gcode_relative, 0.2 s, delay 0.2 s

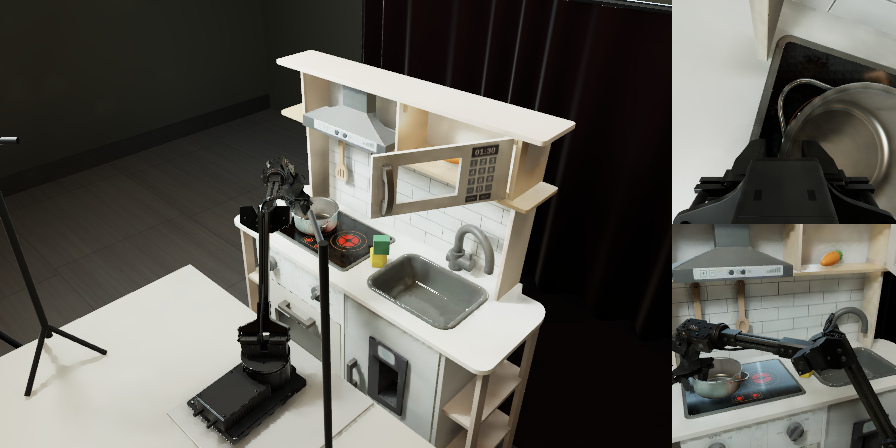R 379 273 97, 36 -3 -93, 20 -97 11, 27. Camera -537 -680 870, 63 57 -53, 66 -75 -1

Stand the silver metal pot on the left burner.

G91 G1 X-1.6 Y0.0 Z14.6 A0.0 B0.0 C0.0 S30.3
